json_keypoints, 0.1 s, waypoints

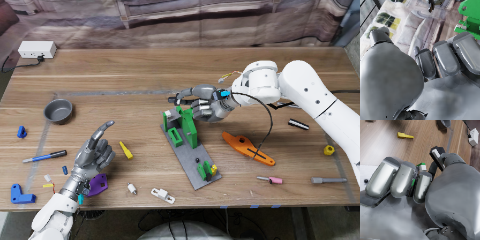R 568 15 222, 16 97 -20, -2 20 98, 9, tips -37 -152 232, -37 -172 232, -14 -141 137, 7 -140 130, 21 -146 122. L 473 223 199, 25 -75 61, 79 -21 -57, 60, tips -67 136 221, -67 208 221, -25 149 131, -6 151 126, 10 156 118. Camera 37 28 877, 57 -1 -82, -3 -100 0
{"right": {"points": [548.3, -101.2, 245.3, 568.1, 11.9, 207.5, 567.5, 17.8, 235.9], "thumb": [-36.9, -152.2, 232.0], "index": [-37.1, -171.9, 232.5], "middle": [-13.6, -141.1, 136.7], "ring": [7.0, -139.8, 130.2], "little": [20.8, -146.3, 122.1]}, "left": {"points": [442.8, 312.5, 125.5, 504.5, 214.5, 176.3, 441.0, 230.9, 222.1], "thumb": [-66.9, 136.2, 221.3], "index": [-67.1, 207.7, 221.2], "middle": [-24.9, 149.4, 130.6], "ring": [-5.8, 150.9, 125.7], "little": [10.2, 155.9, 118.1]}}

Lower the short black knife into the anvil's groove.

{"right": {"points": [557.5, -99.0, 253.1, 573.5, 12.3, 209.9, 572.3, 18.1, 229.0], "thumb": [-36.9, -152.1, 232.1]}, "left": {"points": [442.5, 312.3, 125.2, 505.4, 214.1, 175.1, 439.9, 231.0, 222.5], "index": [-67.1, 207.6, 221.2]}}
